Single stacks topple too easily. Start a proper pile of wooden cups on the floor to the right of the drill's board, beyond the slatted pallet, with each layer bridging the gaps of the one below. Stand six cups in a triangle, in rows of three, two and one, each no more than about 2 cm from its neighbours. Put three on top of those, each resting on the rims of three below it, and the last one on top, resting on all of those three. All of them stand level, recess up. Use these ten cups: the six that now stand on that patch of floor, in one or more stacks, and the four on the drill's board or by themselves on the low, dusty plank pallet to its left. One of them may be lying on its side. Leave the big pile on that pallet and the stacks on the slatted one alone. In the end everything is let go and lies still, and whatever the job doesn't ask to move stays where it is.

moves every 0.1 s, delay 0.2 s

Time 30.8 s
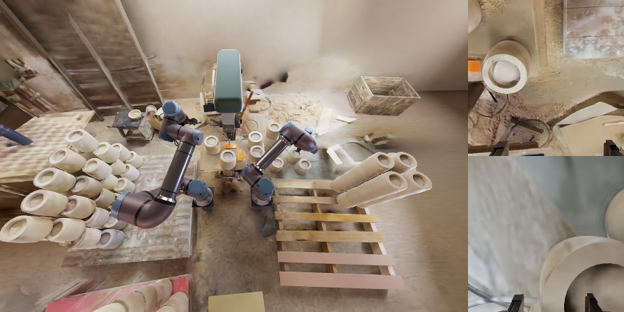C560 R673853471500600500475499403060 L420701424498587549400498499088

R500489501
R500493501
R500495501
R500497501
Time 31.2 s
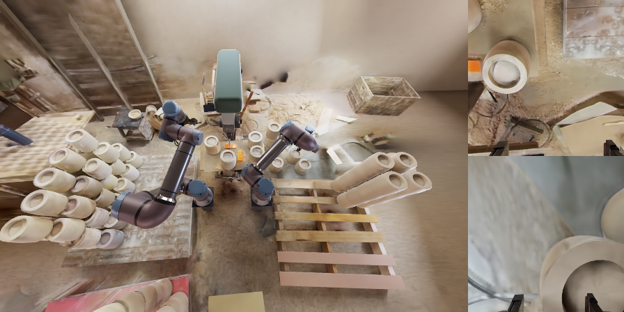C560 R673849471500600500475499403060 L420701424498587549400498499088

R501497500
R501498500
R501498500
hold
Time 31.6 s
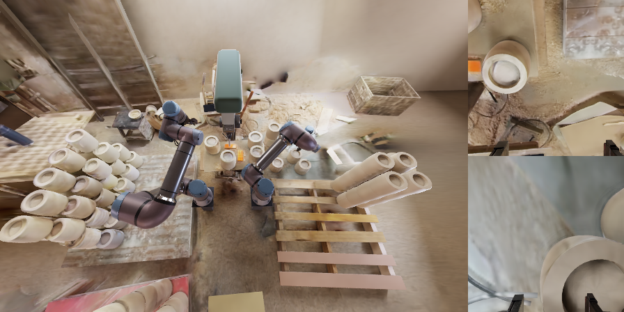C560 R673849471500600500475499403060 L420701424498587549400498499088

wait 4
R496500499
R483500496
R465498491
R444497485
